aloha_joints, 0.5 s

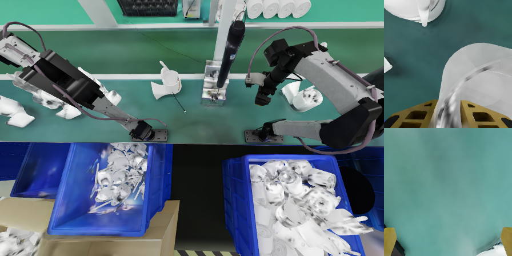R joints 17 70 57 -73 2 -55, 190 -258 137, 7 0 -100, 95 -31 7, 93. L joints 60 108 102 -79 6 38, 198 625 175, 13 4 -99, 37 -93 2, 18. Camera -154 53 692, 28 3 -96, 2 -100 -3
[1.048, 1.877, 1.784, -1.385, 0.101, 0.667, 0.19, 0.292, 1.223, 0.995, -1.283, 0.029, -0.963, 0.99]

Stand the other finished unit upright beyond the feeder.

[0.944, 1.735, 1.645, -1.430, 0.086, 0.649, 0.00, 0.546, 1.114, 0.955, -1.299, 0.019, -0.918, 1.00]
